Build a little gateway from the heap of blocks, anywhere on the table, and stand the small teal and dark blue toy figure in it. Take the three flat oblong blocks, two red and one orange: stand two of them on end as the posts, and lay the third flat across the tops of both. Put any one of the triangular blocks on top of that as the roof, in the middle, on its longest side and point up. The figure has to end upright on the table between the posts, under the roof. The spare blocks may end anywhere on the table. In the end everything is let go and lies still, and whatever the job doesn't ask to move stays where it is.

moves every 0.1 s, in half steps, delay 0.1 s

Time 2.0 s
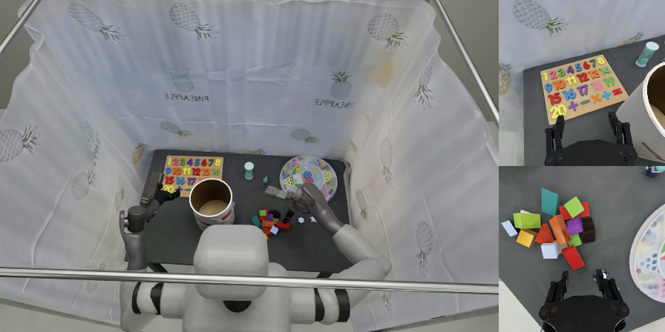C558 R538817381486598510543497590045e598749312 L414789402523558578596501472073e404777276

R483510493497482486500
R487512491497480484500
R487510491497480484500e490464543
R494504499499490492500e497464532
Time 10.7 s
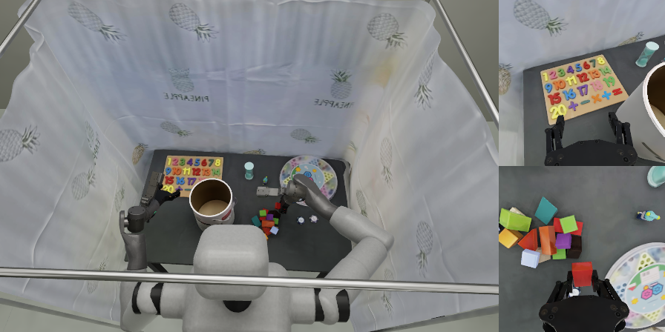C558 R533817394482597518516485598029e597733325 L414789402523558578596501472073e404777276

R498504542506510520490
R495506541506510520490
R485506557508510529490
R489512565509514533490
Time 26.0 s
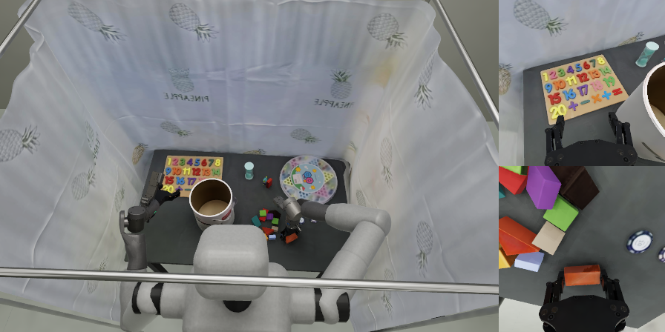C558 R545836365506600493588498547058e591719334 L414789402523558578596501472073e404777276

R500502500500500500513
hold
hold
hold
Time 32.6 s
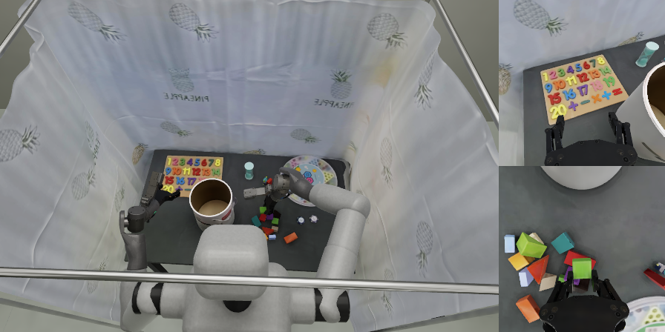C558 R516825392475597498492500600029e576713344 L414789402523558578596501472073e404777276

R504490502500508500490
R510480505500516500490
R534482519500526500490
R555490530500532500490
R544498524500522500490
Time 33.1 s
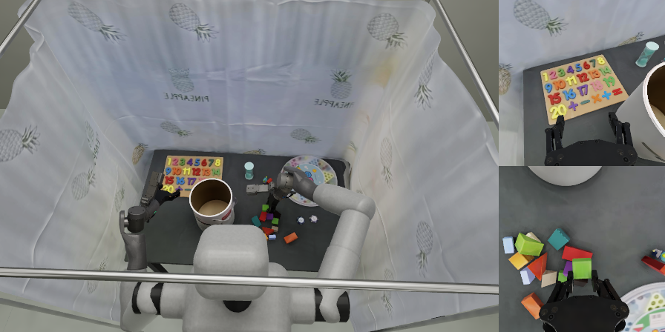C558 R521822394475597501506500600029e579712343 L414789402523558578596501472073e404777276

R544508524500518500490
R552518526500522500490
R558520527500522500490e521526486
R550528522500522500490e515532489
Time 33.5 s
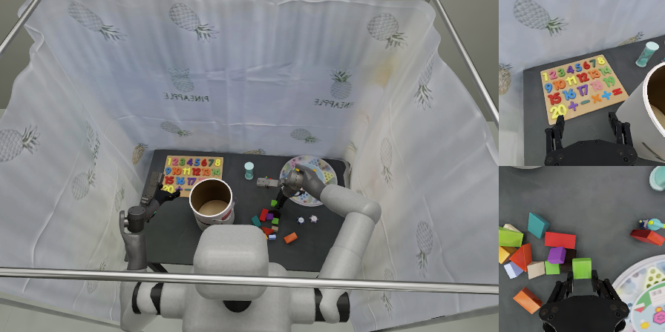C558 R531823400475597505521500598029e583714341 L414789402523558578596501472073e404777276

R542534521498524502490
R540534517498522500490
R527522512500514500490
R514522505500512500490
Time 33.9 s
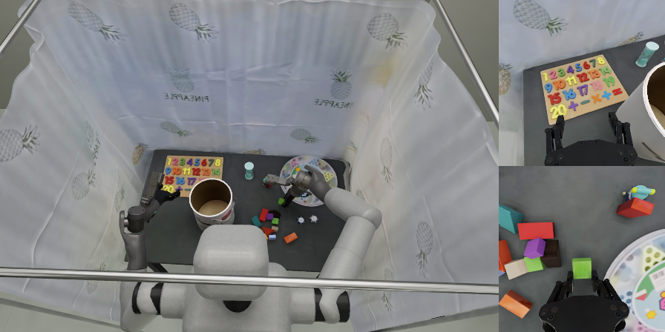C558 R539829404476597508535500594029e584719339 L414789402523558578596501472073e404777276

R508524503500512500490
R508526501498510498490
R502516500500506500490
R500512500
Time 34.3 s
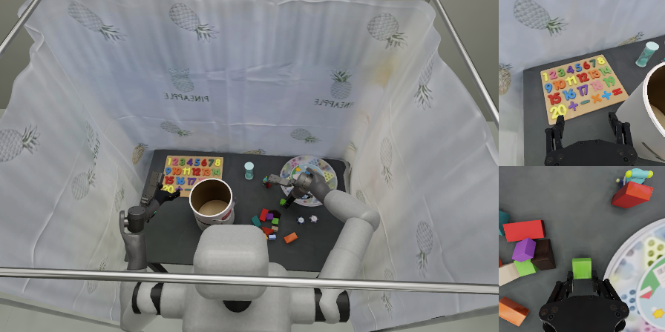C558 R541833405477597510541501591029e584722339 L414789402523558578596501472073e404777276

R500514498
R500516500
R500514500
R500512500
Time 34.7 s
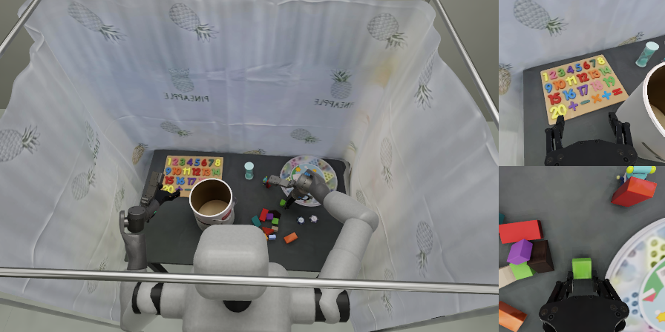C558 R541836405477597511542500591029e583724339 L414789402523558578596501472073e404777276

R500512500
R500508500500500498517
R500506498500500498517
R500502500500500500513
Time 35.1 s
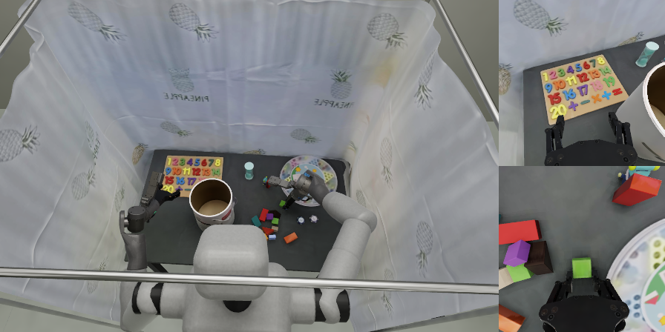C558 R541837405477597511543500590037e582725339 L414789402523558578596501472073e404777276

hold
hold
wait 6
R500496498
R500492498
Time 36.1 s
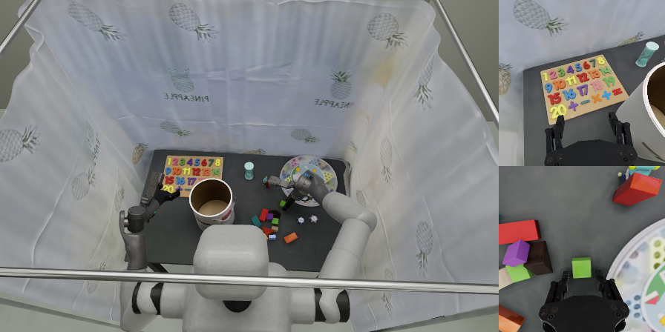C558 R541837405477597511543500590044e583724339 L414789402523558578596501472073e404777276

R502482500
R504474502
R500472502504496506528
R496472500507492513528
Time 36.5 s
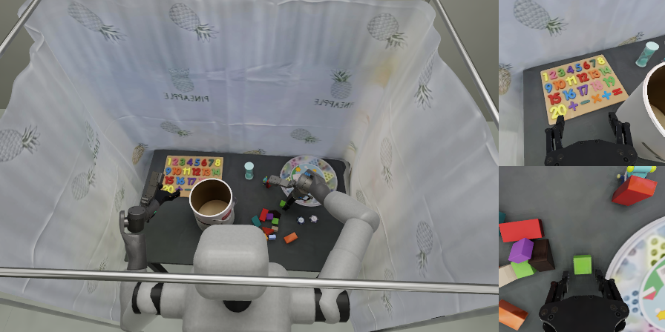C558 R542834404476597511542500591049e585723338 L414789402523558578596501472073e404777276

R479466490510490523518
R460460481515488531500
R447468468513492531500
R445482460510494525500
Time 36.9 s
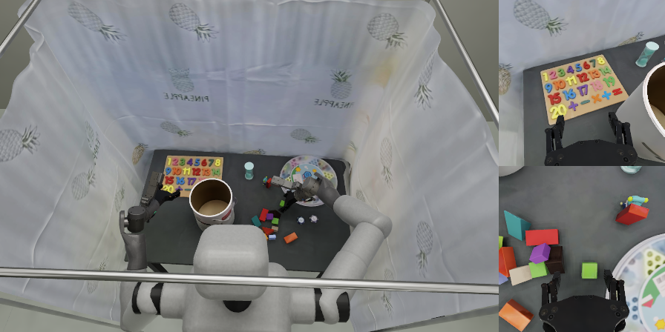C558 R536827402459590516535499594072e592721333 L414789402523558578596501472073e404777276

R451492462506496520500
R459500467505498518500e520524474
R468506473505500516500e516528477
R472510472503500514500
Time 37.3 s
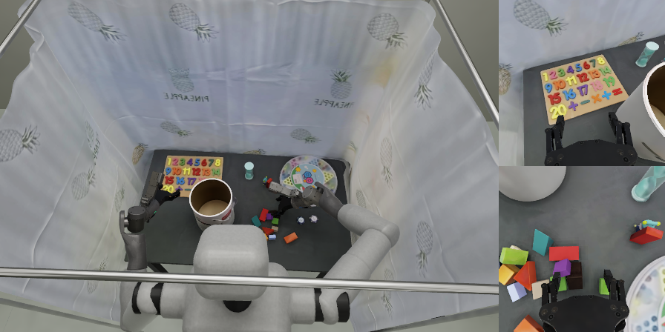C558 R527826396446582520533498594072e597724328 L414789402523558578596501472073e404777276

R476508480503500512500
R481506484503500510500
R487504487501502508500
R491502491
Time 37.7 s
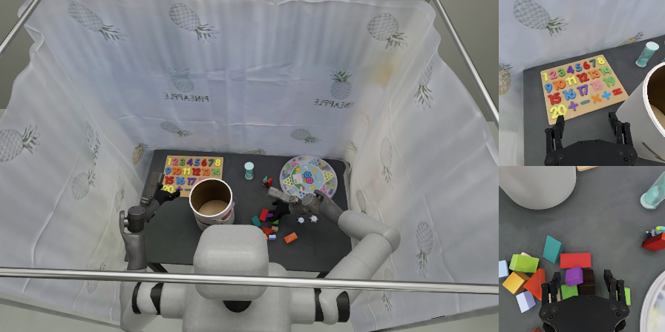C558 R522828392440577522533499594072e598727326 L414789402523558578596501472073e404777276

R494504495502500506500
R492504497503500508500
R496510496503502508500
R494508499503504508500
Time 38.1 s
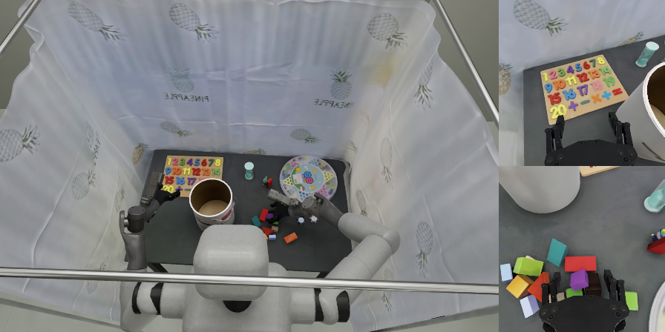C558 R520829390436574523533499594072e599729325 L414789402523558578596501472073e404777276

R494508497502504506500
R498504498
hold
hold
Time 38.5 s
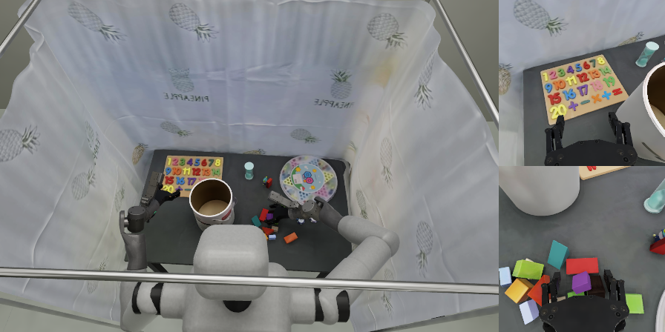C558 R519830390435571525535499594072e599731324 L414789402523558578596501472073e404777276

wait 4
R492516503
R486534505
R486536503
R492528503
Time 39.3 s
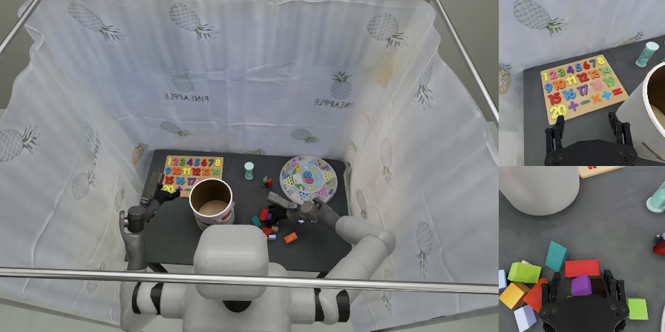C558 R518834391434571525535499594072e597733325 L414789402523558578596501472073e404777276

R496518504
R496512502
R498506502498500502474
R498504500498500502474
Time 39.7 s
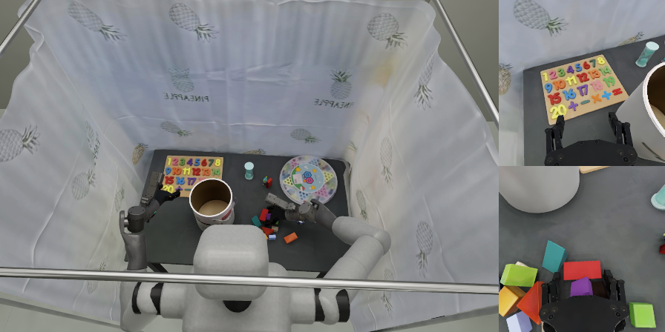C558 R517837391434571525535499594067e594735326 L414789402523558578596501472073e404777276

R500502502500500500483
R500502500500500498486
R502502500500500498486
R502502500500500500486
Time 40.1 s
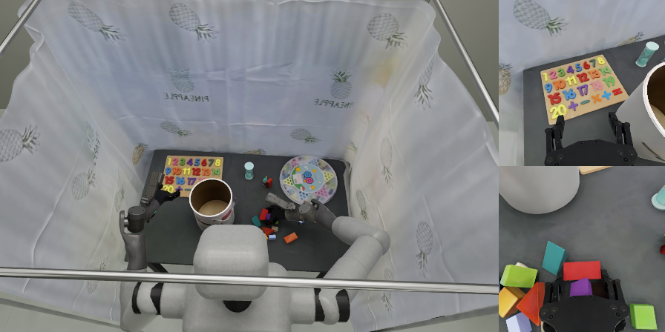C558 R516837391434571525535500594060e594735327 L414789402523558578596501472073e404777276

R499496506
R495492510
R491474517
R488456523
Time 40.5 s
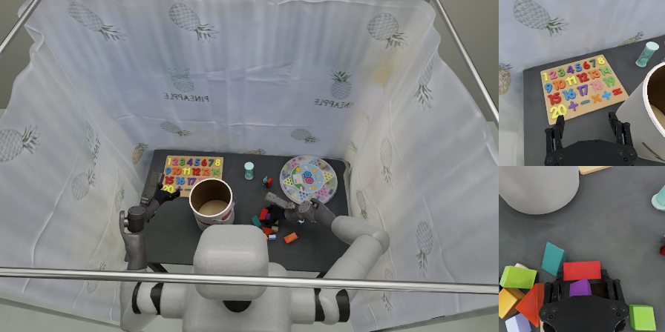C558 R516836392434571524535500594060e594735327 L414789402523558578596501472073e404777276

R488436523
R491426517
R495450510e517486491
R497478506e507502491
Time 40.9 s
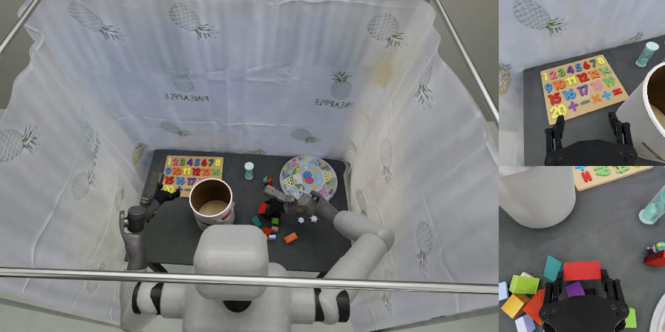C558 R514826395434571525535500594060e596730327 L414789402523558578596501472073e404777276

hold
hold
hold
hold
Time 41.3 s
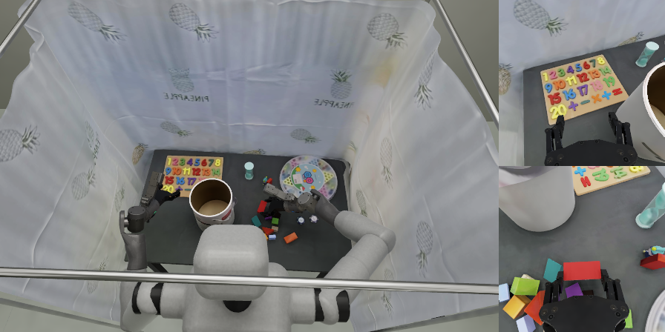C558 R514824396434571525535500594060e597730326 L414789402523558578596501472073e404777276

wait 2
R508496501498494502490
R516492503495490506490
R547498506498490504490
R567504504500490502490
R574510502500492502490
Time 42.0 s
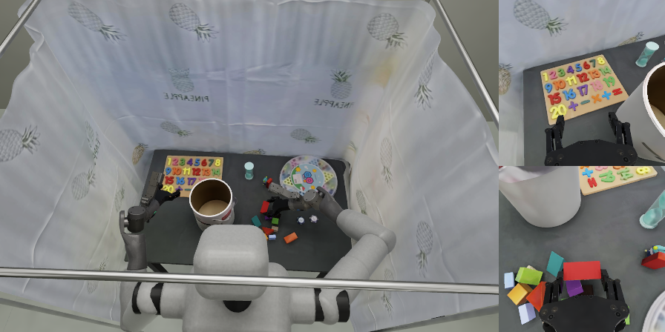C558 R519823395429569517527503596060e597730326 L414789402523558578596501472073e404777276

R572514498500490500490
R574520492500488498490
R570520494502490498490
R566524493502488496490e496522494
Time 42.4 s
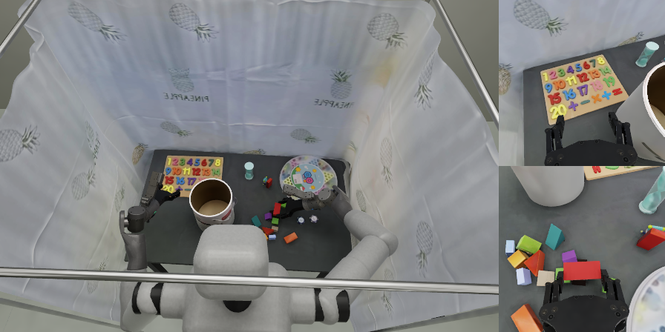C558 R532825394428568512520504598060e597731325 L414789402523558578596501472073e404777276

R557526491502486496490e490524497
R544520496504490498490
R536518497502492498490
R526518496502490498490
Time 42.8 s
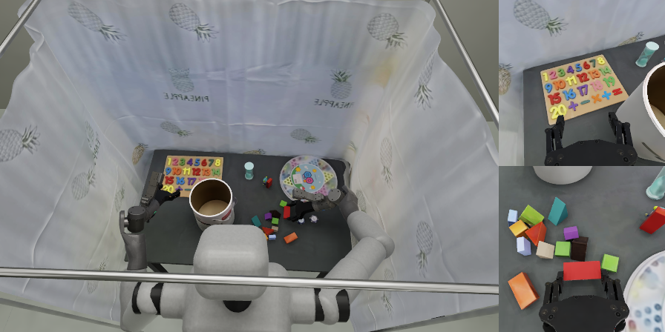C558 R544830391428570506510501600060e596735325 L414789402523558578596501472073e404777276

R518520497502490496490
R512518497502492496490
R506516500
R502516500
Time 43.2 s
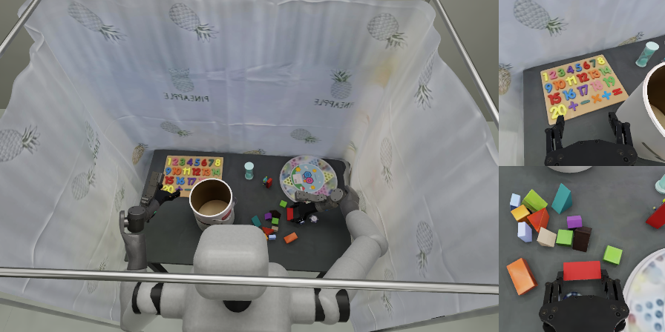C558 R547833391429571502504500600060e593737327 L414789402523558578596501472073e404777276

R500516498
R500512500
R500512500
R500512500
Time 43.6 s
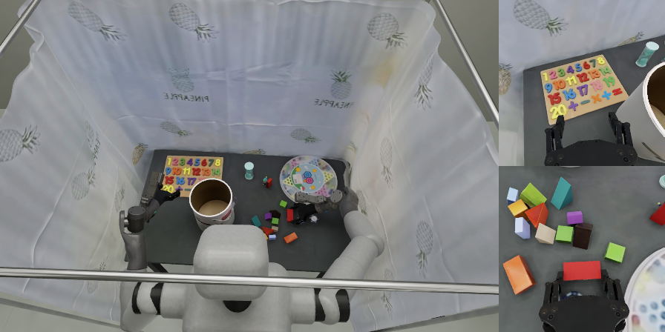C558 R548835390430571502503500600060e591739327 L414789402523558578596501472073e404777276

R500508500500500500514
R500502502500500500513
R500500502500500500510
hold
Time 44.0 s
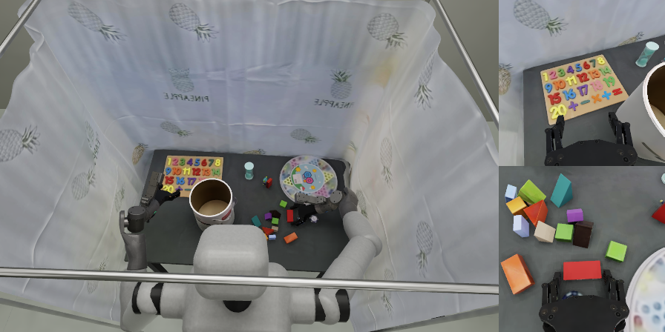C558 R548837390430571502503500600071e590740328 L414789402523558578596501472073e404777276

hold
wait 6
R502494500
R504488500
R510478501
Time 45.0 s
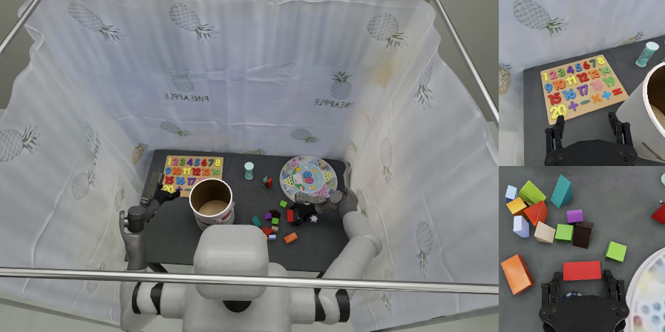C558 R548836390430571502503500600072e590740328 L414789402523558578596501472073e404777276

R512470503
R507472493500494502500
R499476484500488502500
R495486458502478502473
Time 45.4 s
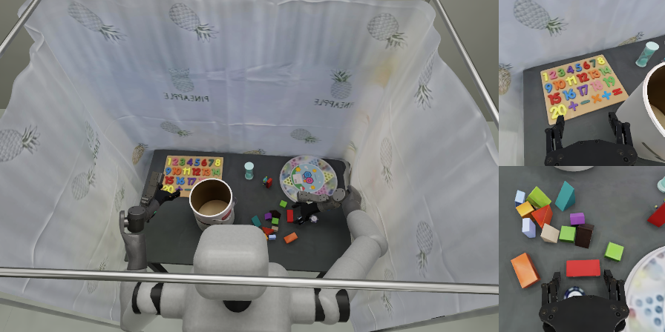C558 R549832390429571501502500600072e593737327 L414789402523558578596501472073e404777276

R497490436502468502473
R500496452500478500482
R501494462500482500500
R502494456500478500500
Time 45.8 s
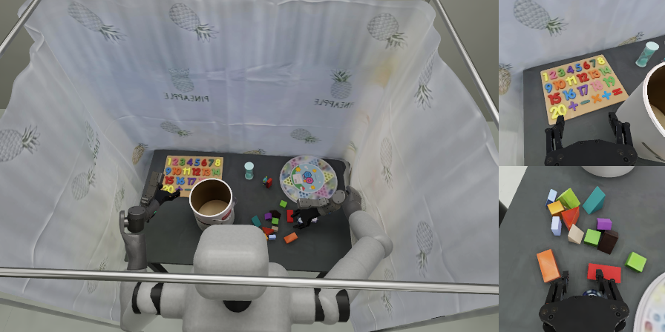C558 R548830379429570488483500599045e596735325 L414789402523558578596501472073e404777276

R504494455500478500500
R502494474502486500500
R504496480502488498500
R504498478500484498500
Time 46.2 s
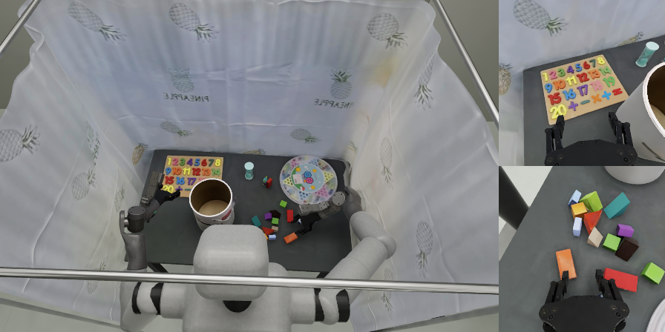C558 R549829372432570480471499596045e597733325 L414789402523558578596501472073e404777276

R502498480500484500500
R501500486500488500500
R505500488500490498500
R505498490500492498500e497484510
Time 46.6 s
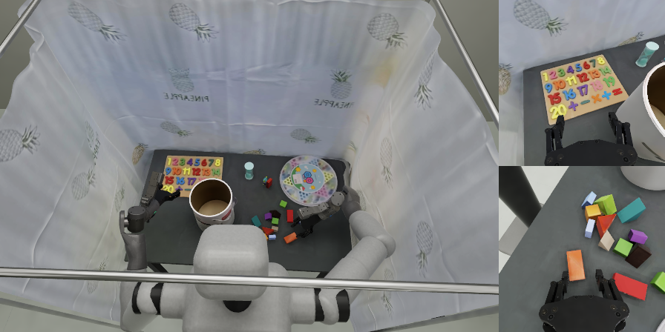C558 R549829368434570473461500592045e596733325 L414789402523558578596501472073e404777276

R501502490502490500500e489488517
R501508490502484498500
R501508494500488498500
hold
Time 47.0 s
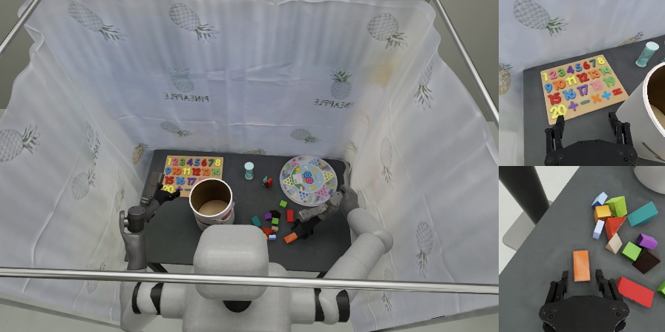C558 R549830366437571468454499589045e595732328 L414789402523558578596501472073e404777276

hold
hold
hold
R494518497
R487536493
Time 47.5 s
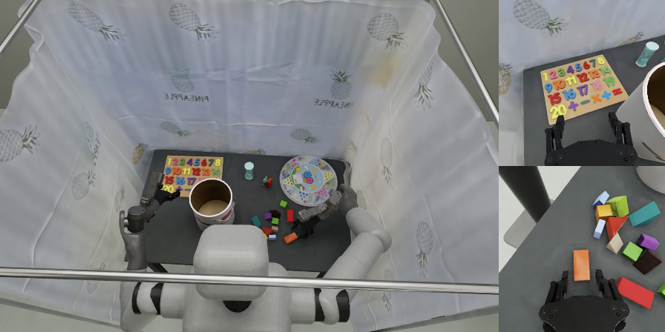C558 R550831366437571467453499588045e593733328 L414789402523558578596501472073e404777276

R487536489
R491528491
R496516496
R496512498
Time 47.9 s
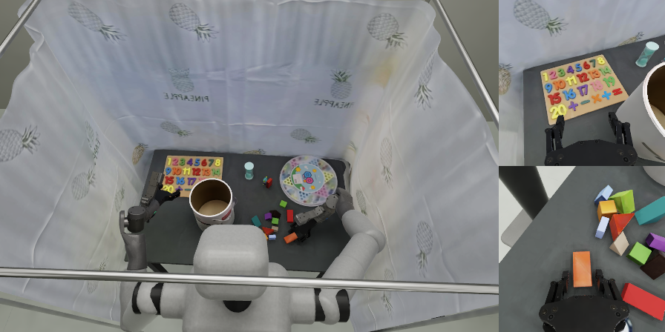C558 R547836364437571467453499588045e591736329 L414789402523558578596501472073e404777276

R500506500500500500470
R500502500500500500470
R500500500500500500480
R500500500500500500487
